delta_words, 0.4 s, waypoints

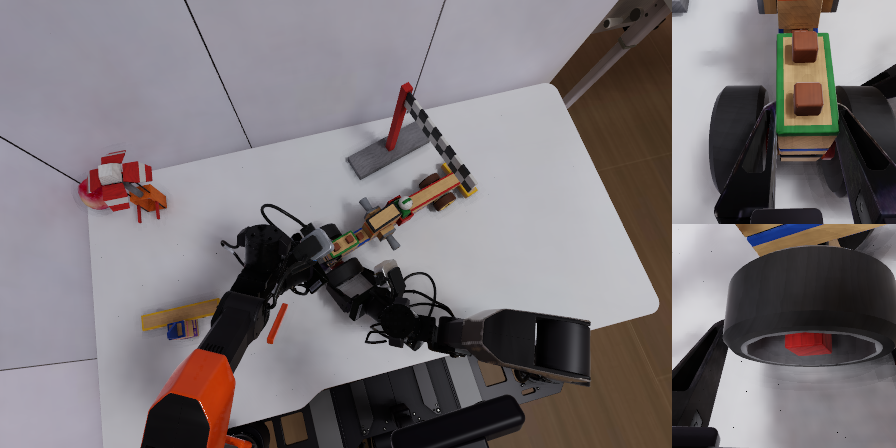R 16 779 107, -70 37 61, 69 54 48, 88. L -9 714 151, 67 60 44, 54 0 -84, 31. Camera 823, 0 96 28, 100 0 0

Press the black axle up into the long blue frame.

R right 1 down 3 tipright 2 close 17 L right 2 down 1 away 1 tipaway 0 close 31
